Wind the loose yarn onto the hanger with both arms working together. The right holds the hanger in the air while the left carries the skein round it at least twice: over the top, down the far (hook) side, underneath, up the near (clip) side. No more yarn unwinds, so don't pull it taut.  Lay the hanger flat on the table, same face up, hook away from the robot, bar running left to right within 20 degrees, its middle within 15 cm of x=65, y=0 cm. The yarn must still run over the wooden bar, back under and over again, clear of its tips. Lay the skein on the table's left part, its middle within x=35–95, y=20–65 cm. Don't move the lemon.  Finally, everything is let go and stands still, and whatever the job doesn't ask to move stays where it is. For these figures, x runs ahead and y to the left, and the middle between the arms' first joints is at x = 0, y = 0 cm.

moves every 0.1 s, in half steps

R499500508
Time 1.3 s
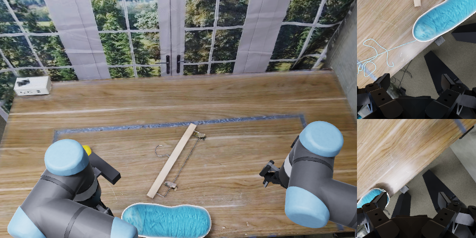C556 R569707329499600499578500437085 L444711319498600496578499438085

R497498532
R491496567500496500500
R482498603500494500500
R471508636500492500500
R454522660500492500500
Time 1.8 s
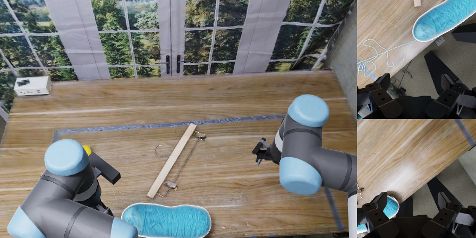C556 R565707349499600499580500440085 L444711319498600496578499438085

R434540681500490500500
R410560686500488500500
R389584688500488500500
R370604678500490498500
R358620661500490498500
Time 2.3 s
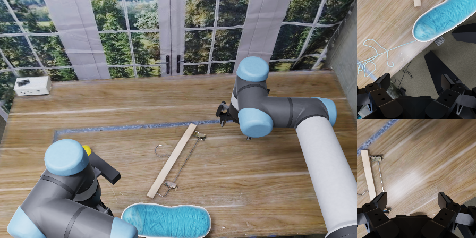C556 R542723391500600500585500447085 L444711319498600496578499438085

R352628636500490500500
R359628609500492500500
R376618582498494500500
R400596555498496500500
R437564530
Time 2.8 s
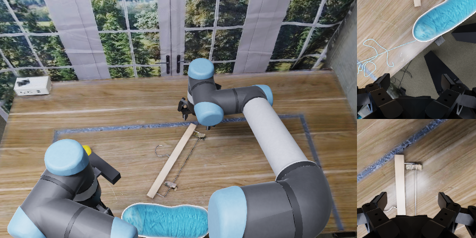C556 R516746412500600500588500452085 L444711319498600496578499438085

R471530509
R492512501
R498506498
R498506498
R498504498
R498504498
R498504498
R500504498
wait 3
L511510507500508500500
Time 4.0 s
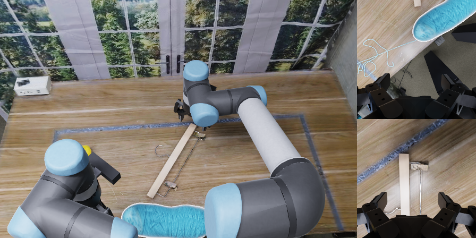C556 R513750413500600500588500452085 L444711319498600496578499438085

L542536526500526498500
L586572548502552498500
L627604556502576496500
L652624549502590496500
L656632529502594496500
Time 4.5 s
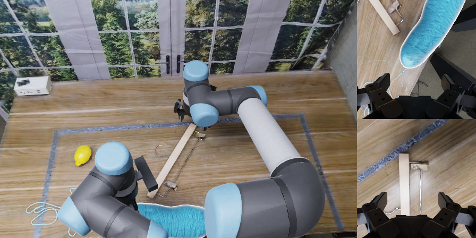C556 R513750413500600500588500452085 L468730329499600499539499408085

L644626510502588496500
L615602495502572498500
L575568489500548500500
L533532491500522500500
L508510497500506500500
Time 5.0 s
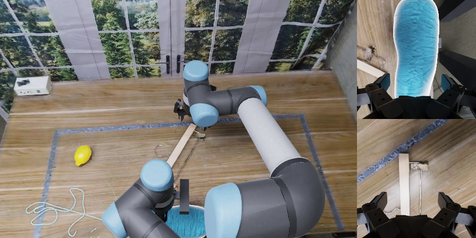C556 R513750413500600500588500452085 L487747329500600500498500400085

hold
hold
hold
hold
R496510504500498500460 L502508500
R489522505500498500460 L506514503
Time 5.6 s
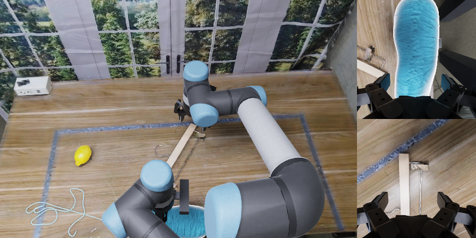C556 R512751413500600499588500452074 L487747329500600500498500400085

R485530509500498500462 L508516505
R489518505502500500478 L506510503
R489518505502500500493 L504514502498502500500
R489520505 L506520503
R485526507 L506526503
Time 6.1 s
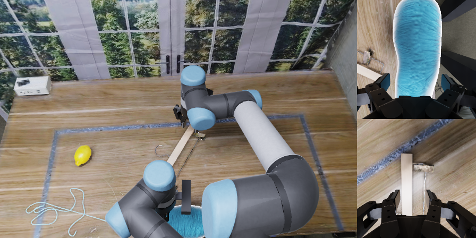C556 R510757415500600500588500453044 L489751330500600500497500400085

R489514505 L504518500
R489516505 L502520500
R489520505 L502524500
R487528507500498498500 L502532500
R492518503 L502522500
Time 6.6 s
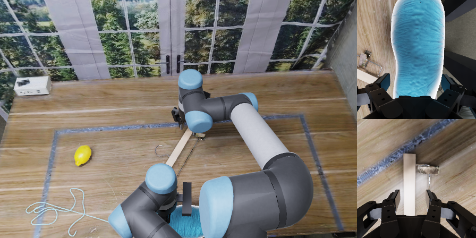C556 R509763416500600500588500453044 L490756330500600500497500400085

R494518503 L502522500
R494518503 L502522500
R492522503 L502528500
R492518501 L500524500
R494518501 L500522500
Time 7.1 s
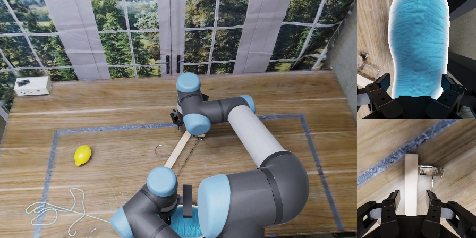C556 R508767416500600500588500453044 L490761330500600500497500400085

R496516502 L500520498
R496516500 L500520500
R496514500 L500518498
R496514500 L500516500
R496512500 L500514498
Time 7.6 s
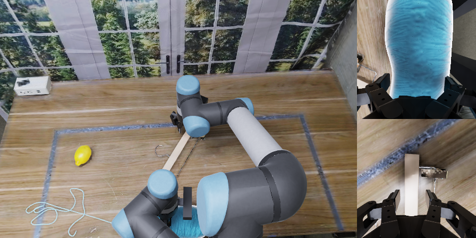C556 R508770417500600500588500453044 L490765330500600500497500400085

R496508500 L498512500
R496508500 L498512500
R496508500 L498510500
R496508500 L500510500
R496506500 L500510500
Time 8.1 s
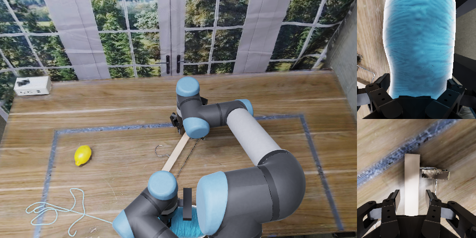C556 R507772417500600500588500453044 L490767330500600500497500400085

R496506500 L500510500
R496504500 L498508498
R496504500 L498506498
R496504498 L498506498
R496506498 L500508500
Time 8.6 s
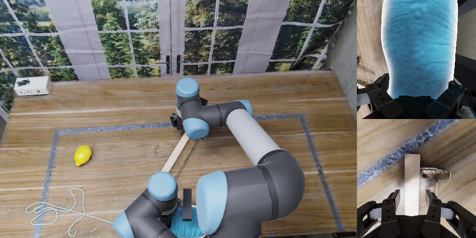C556 R507773417500600500588500453044 L490768330500600500497500400085

R496506500 L500508500
R496504500 L500508500
R496504500 L498506498
L498506498
R498502500 L500506500
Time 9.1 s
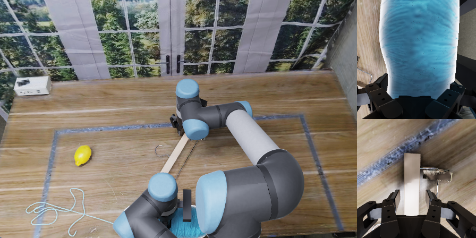C556 R507775417500600500588500453044 L490769330500600500497500400085

R498504500 L500508500
R496504500 L500508500
R496502500 L500504500
hold
hold
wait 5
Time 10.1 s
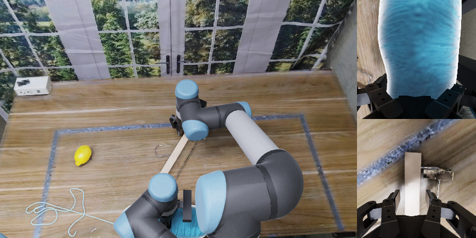C556 R507775416501600500588499453044 L490770330500600500497500400085

R500504502 L500500500500502500460
R500510504502502502500 L500500500500502500460
R500512502 L500500500500500500460
R500512500 L500500500500500500460
R500510500 L500500500500500500460
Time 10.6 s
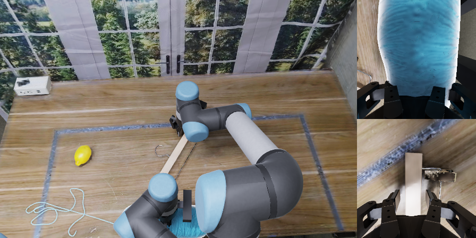C556 R507777417500600501588501453044 L490770330500600500497500400043

R500508500 L500500500500500500460
R500504500 L500500500500500500460
L500500500500500500460
L500500500500500500460
L500500500500500500460
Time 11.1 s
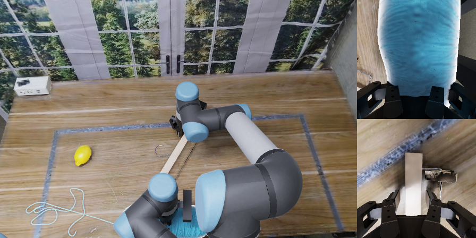C556 R507778417500600501588501453044 L490770330500600500497500400040

hold
hold
R500500500500500500460
R502500500500500500460
R502500500500500500460
R500500500500500500473
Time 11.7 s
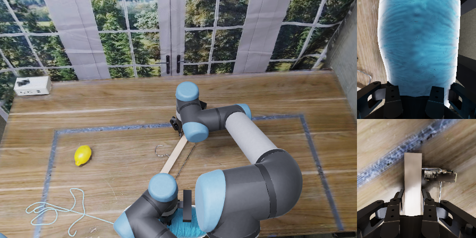C556 R507778417500600501588501453027 L490770330500600500497500400040

R500500500498500500473
R502500500498500500473
R500500500
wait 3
R502494498 L500494500
R504486500 L500488500
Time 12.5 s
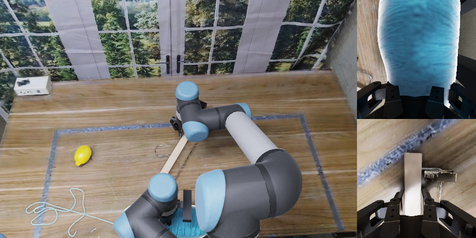C556 R507778417500600500588500453027 L490770330500600499497499400040

R504480500500512500490 L500482500500492500490
R506474503502526500490 L500480500500486500490
R506470503502538500490 L500480500500482500490
R506468503502542500490 L500480502502482500490
R506468503502542500490 L500478502502482500490
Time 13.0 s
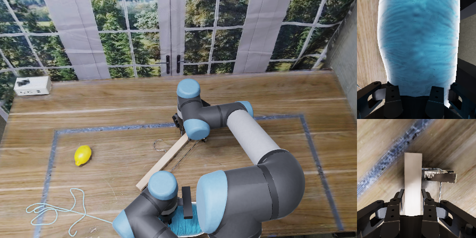C556 R508774416500600499575500434027 L489766330499600499508499400040

R506466505502542500490 L500478502502482500490
R508466505502540504490 L500478502500484498490
R506466505501542508490 L498478502500482498490
R508466505501542512490 L498478502500482498490
R506468505499542512490 L498478502502482500490
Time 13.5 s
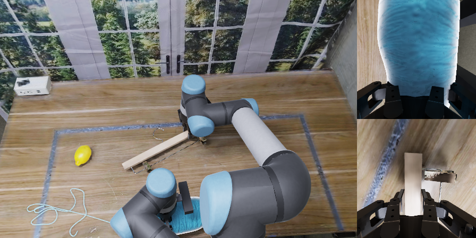C556 R509769417495600499550502413027 L489762330500600499521499402040

R508468503497542512490 L498478502502482500490
R506468503497542512490 L498478502502482500490
R508466503497542512490 L498478502500482500490
R508468503497540512490 L498478502500482500490
R508468501495538512490 L496478502500482498490
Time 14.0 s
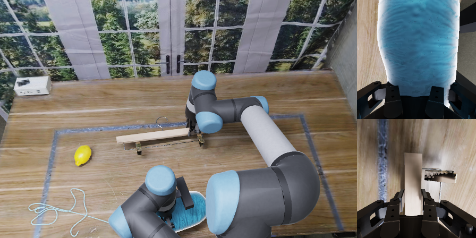C556 R510765417487599499522502402027 L488759330499600499533499406040

R508468501495534512490 L496478502502482498490
R508468501497522512490 L494478501502482498490
R508468503499508510490 L494478501502482500490
R508468501501500510490 L494478501500482500490
R508468501501500512490 L496478502500484500490
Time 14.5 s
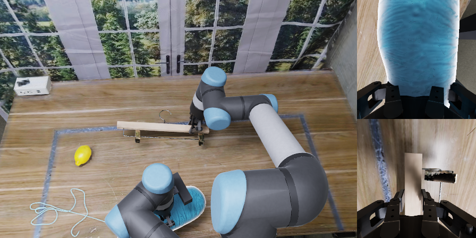C556 R512760417477597498507499400027 L487754330499600499547500412040

R506474503501502508490 L498484502500490500490
R504482502 L500490502
R502488502 L500496502
R500490502 L500496502
R500490502
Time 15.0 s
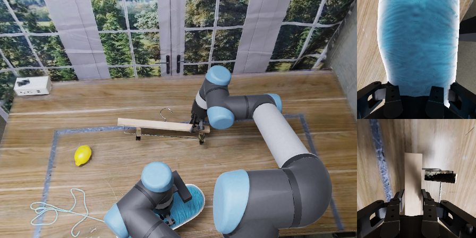C556 R513759417475597498507499400027 L486753330499600499550500413040

R500490502
R500492502
R500494500
hold
hold
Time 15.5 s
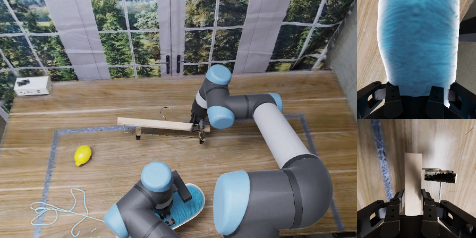C556 R513758417475597498507500400027 L486753330499600499550500413040

L498486500502484498490
L496472500502470498490
L492454499502460498490
L490446501500462500490
L488434501502462498490
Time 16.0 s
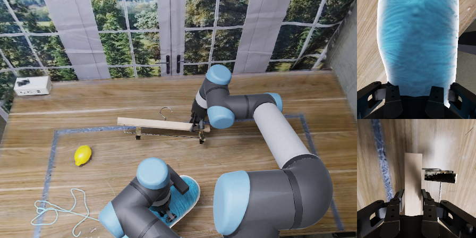C556 R513758417475597498507500400027 L485744330500600500569500427040

L488428501503462494490
L488426501503460490490
L490426503501460486490
L490426503502462484490
L489424505502462480490
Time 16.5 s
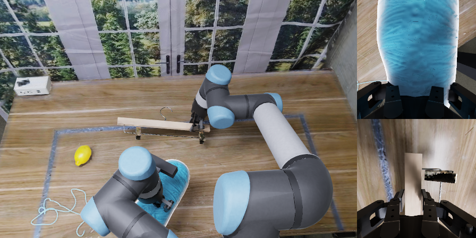C556 R513758417475597498507500400027 L483729330507600503586495449040

L489424505500462480490
L491424507498462480490
L491426507498462480490
L491426509498462480490
L491426511496462480490
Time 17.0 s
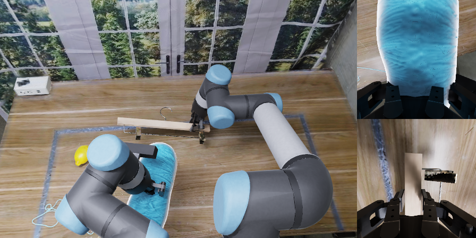C556 R513758417475597498507500400027 L480711332523597508596479480040

L491424513494462479490
L491426513492462477490
L492426515492462477490
L492426517492464477490
L492424519490464477490
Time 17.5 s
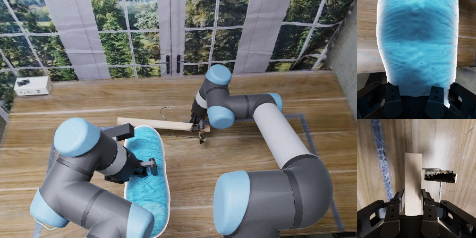C556 R513758417475597498507500400027 L478695335536593511593464507040

L492426521488464477490
L494426524488464477490
L493428527486464477490
L493428529486464477490
L493428533484464476490
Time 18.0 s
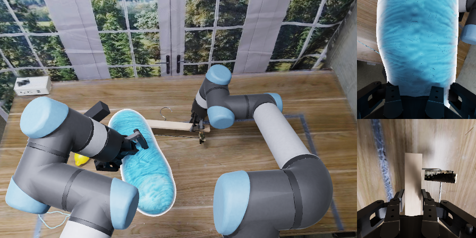C556 R513758417475597498507500400027 L476676342550585515576448539040

L495428534484466476490
L494428538482468474490
L494428540482468474490
L494428544480468474490
L494428544478468476490
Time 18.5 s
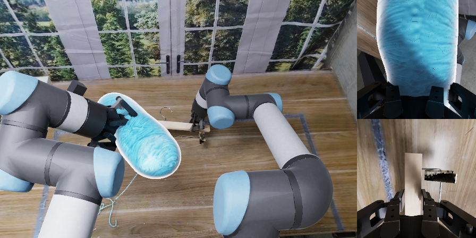C556 R513758417475597498507500400027 L474659350562577519552443563040

L493428548478470474490
L493428552478470474490
L495428556478470474490
L494428558476470474490
L496428562474472473490
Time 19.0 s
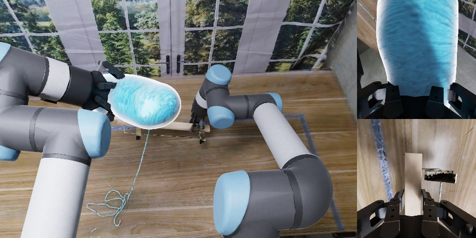C556 R513758417475597498507500400027 L473642362571566523523447582040

L494428566475474471490
L495428570473474471490
L495428572473474471490
L495428576473476471490
L494428578473476471490
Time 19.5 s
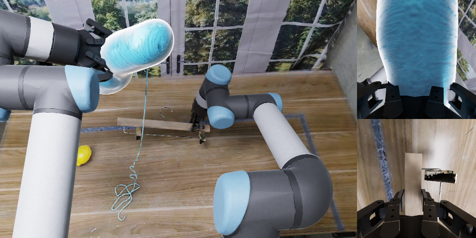C556 R513758417475597498507500400027 L472624378580554526495464593040

L494434578471478471490
L496438578471478471490
L495450568470480473490
L496456560470480475490
L499478534479490484490
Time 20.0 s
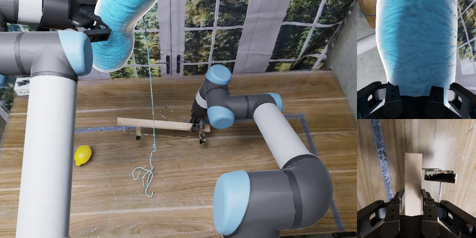C556 R513758417475597498507500400027 L470611393586543529474489596040

L500492518491496493490
L502504504
L500504504
L502504502
L502504502
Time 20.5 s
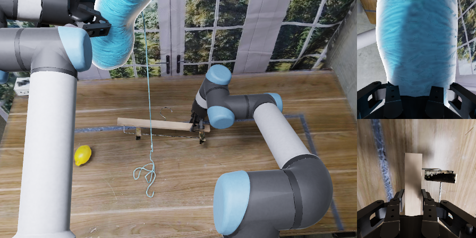C556 R513758417475597498507500400027 L470611394586542528473491596040

L502504502
hold
hold
hold
hold
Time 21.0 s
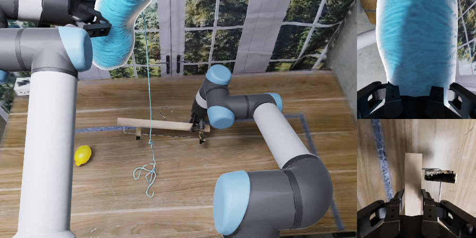C556 R513758417475597498507500400027 L470611394586542528473491596040

R499500490 L499504510
R496502478 L496510520
R495502467 L495512528
R495502467 L496512526
R495500467500498502490 L496510526502500498490
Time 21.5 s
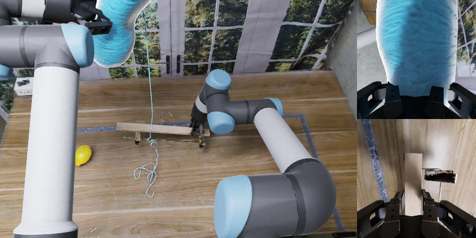C556 R512758412475597498507500400027 L470614398586542528473491596040

R493500467 L494510525
R493500473 L494506522
R495500473 L494508520
R495500471 L494508522
R495500467 L492512525
